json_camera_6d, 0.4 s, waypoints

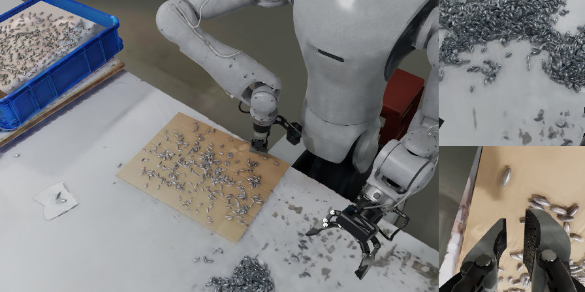R 129 15 1363, 0 66 75, -22 73 -64, 14. L 236 238 893, -59 80 8, -68 -55 49, 121. Camera 1069, 1 -67 -75
{"right": {"position": [0.129, 0.015, 1.363], "rotation": [0.976, 0.165, -0.143, -0.219, 0.732, -0.645], "gripper": 0.014}, "left": {"position": [0.236, 0.238, 0.893], "rotation": [-0.434, -0.238, -0.869, -0.678, -0.548, 0.489], "gripper": 0.121}}

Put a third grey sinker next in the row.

{"right": {"position": [0.070, 0.025, 1.357], "rotation": [0.963, -0.196, 0.182, 0.268, 0.727, -0.632], "gripper": 0.013}, "left": {"position": [0.236, 0.238, 0.893], "rotation": [-0.434, -0.238, -0.869, -0.678, -0.548, 0.489], "gripper": 0.121}}
